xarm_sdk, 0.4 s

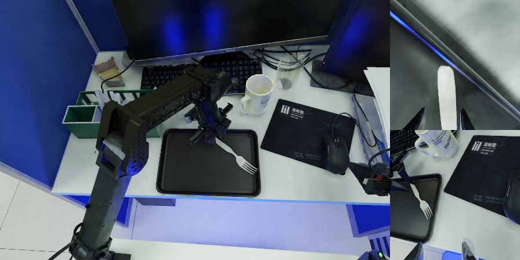R 209 -278 204, 65 47 -59, 17 -86 -49, 30. L 357 21 26, -18 -19 -97, 75 -66 -1, 29. Camera -2 3 723, 49 11 -87, 7 -99 -9
right.set_servo_cartesian([209.0, -277.8, 203.7, -140.6, -39.8, -16.5])
right.set_gripper_position(289)
left.set_servo_cartesian([356.9, 21.0, 26.4, -179.5, 14.8, 48.5])
left.set_gripper_position(280)

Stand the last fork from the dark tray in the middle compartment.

right.set_servo_cartesian([209.0, -277.7, 203.5, -140.6, -39.8, -16.5])
right.set_gripper_position(288)
left.set_servo_cartesian([357.3, 18.5, 11.9, -179.9, 14.7, 48.2])
left.set_gripper_position(248)
